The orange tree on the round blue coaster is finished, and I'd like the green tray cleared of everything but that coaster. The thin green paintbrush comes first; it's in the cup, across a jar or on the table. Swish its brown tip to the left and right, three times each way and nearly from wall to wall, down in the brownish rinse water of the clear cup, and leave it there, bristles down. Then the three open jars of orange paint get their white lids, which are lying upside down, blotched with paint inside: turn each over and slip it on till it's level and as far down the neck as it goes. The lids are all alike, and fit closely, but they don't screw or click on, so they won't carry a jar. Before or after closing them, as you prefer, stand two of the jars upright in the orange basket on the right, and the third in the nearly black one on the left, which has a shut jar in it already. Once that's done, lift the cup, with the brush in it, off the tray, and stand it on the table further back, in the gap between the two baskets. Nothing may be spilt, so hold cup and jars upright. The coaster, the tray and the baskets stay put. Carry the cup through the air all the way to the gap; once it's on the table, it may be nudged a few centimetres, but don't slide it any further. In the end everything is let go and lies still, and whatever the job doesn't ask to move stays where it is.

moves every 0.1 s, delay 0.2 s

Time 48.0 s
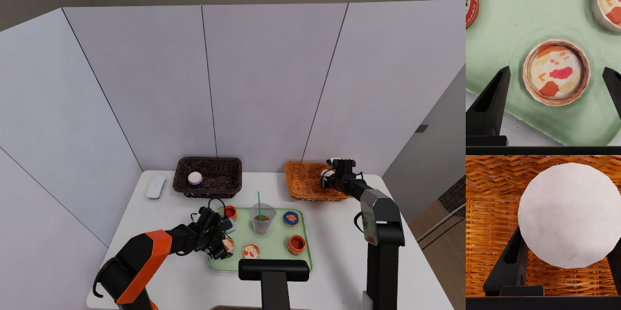C545 R604706410503573569600499496060 L489709338545586525547500412084

R501504501 L499507500
L499504500
R501499501 L500502500
R501498501 L500502500
R501498501 L499502500
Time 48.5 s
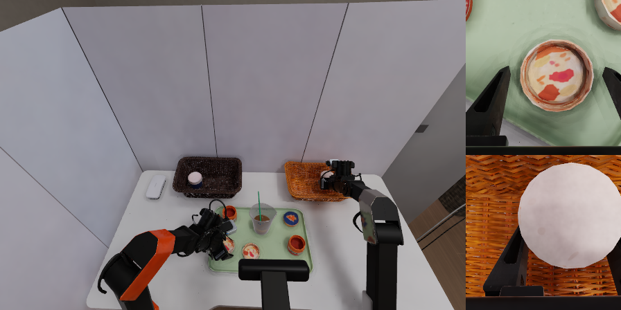C545 R604708411503573568600499496060 L489712337545586524547500412084

L499502501
hold
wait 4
R500500500500500500514 L500500500499500500492
R500500500500500500514 L500500500499500500492
R500500500499500500510 L500500500500500500484
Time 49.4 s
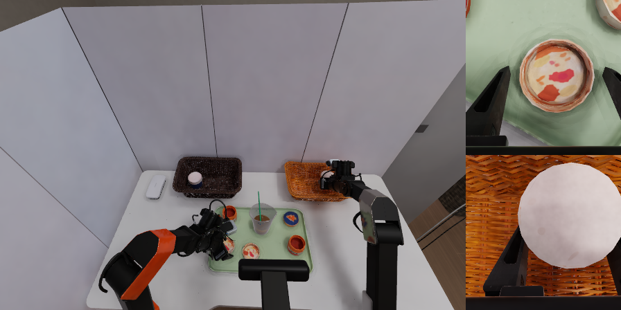C545 R604708411503573568600499496063 L489712337544586524547500412081

L500500500500500500484
L500500500500500500484
L500500500500500500484
L500500500500500500492
L500500500500500500492
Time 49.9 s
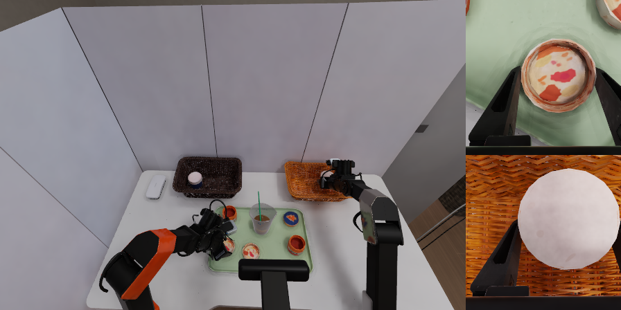C545 R604707411503573569600499496073 L489712337544587523547500412064

R500500500 L500500500500500500492
R500499499
R500494496 L500499500
R500488494 L500498500
R500479489 L500490499
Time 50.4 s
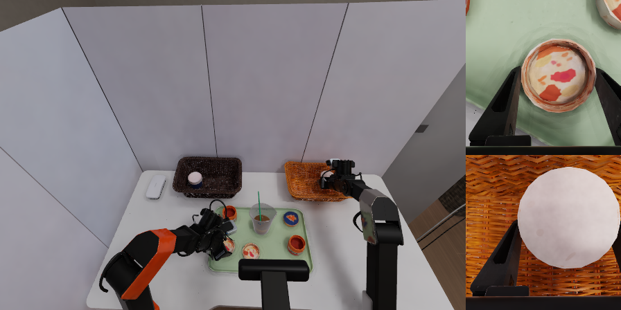C545 R604708410503573568600499496073 L489712337544587523547500412064

R499469486 L499482499501499499490
R498461481 L498469499503499495490
R497456477502500501500 L496461498505499492490
R490456474501499505500 L493456497508498487490
R484457473500497508500 L491454495509497484490
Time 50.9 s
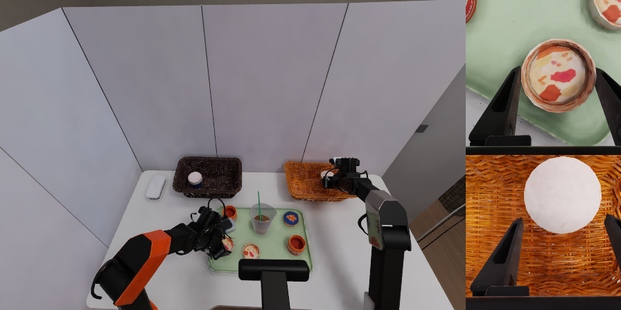C545 R604697403503575567600500495073 L488704336547585524548498412064

R476464477499496511500 L490456494510497484490
R471470481499495513500 L490458495511497483490
R477480488499496509500 L493470497508498488490
R477484488498496510500 L493472498508497489490
R470484486497495514500 L494468498508498486490
